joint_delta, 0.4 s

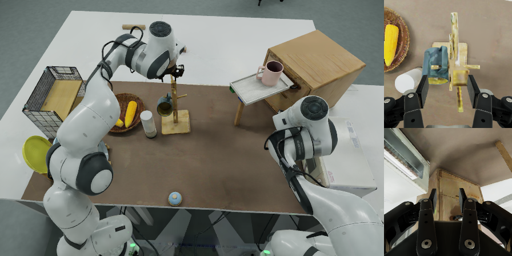R joints -6 -39 11 -139 -8 126 -144, 454 -355 332, 48 -19 -86, 45 89 5, 38. L joints 21 16 -54 -77 23 103 -39, 647 165 363, 31 4 -95, 15 -99 0, 55. Camera -119 21 1126, 55 3 -83, 5 -100 -1

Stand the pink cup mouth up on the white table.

R499503501503500497501501 L504498500489500510501500
